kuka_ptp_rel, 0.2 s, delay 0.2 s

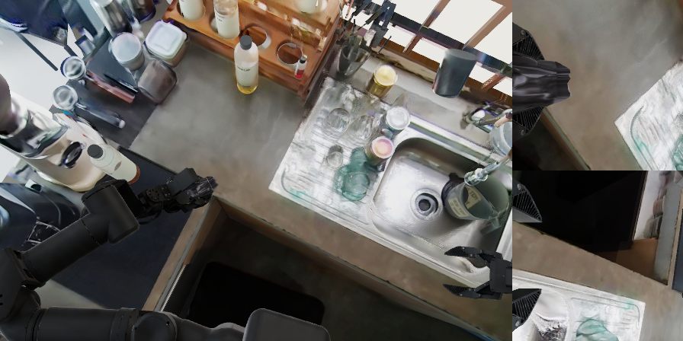R joints -46 -85 47 -86 -42 -13 96, 369 -367 191, -17 68 -71, 97 23 -1, 74. L joints 94 73 88 -141 76 47 -9, 336 310 93, 45 -36 -82, -63 -78 -1, 48. Camera 217 104 1253, 19 7 -98, 37 -93 0

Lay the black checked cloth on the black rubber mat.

R: GRIP(75.7)
L: PTP_REL {A1 0.98, A2 -11.31, A3 -2.03, A4 -4.49, A5 -1.62, A6 -1.99, A7 -0.15}
L: GRIP(4.6)
